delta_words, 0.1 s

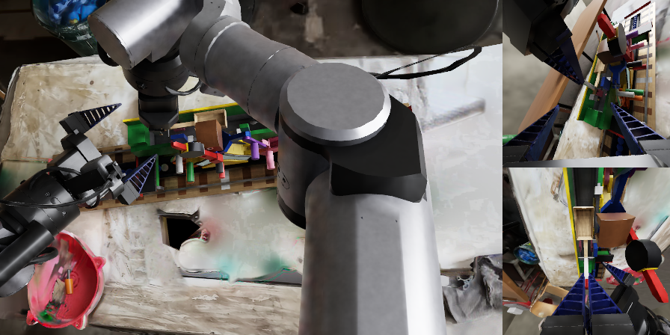R -272 688 288, -27 96 -2, 10 1 -100, 8. L -319 710 270, 55 41 72, 38 64 -66, 102. Camera 855, -16 95 27, 99 17 0

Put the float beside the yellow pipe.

R down 6 tipaway 0 close 8 L open 1
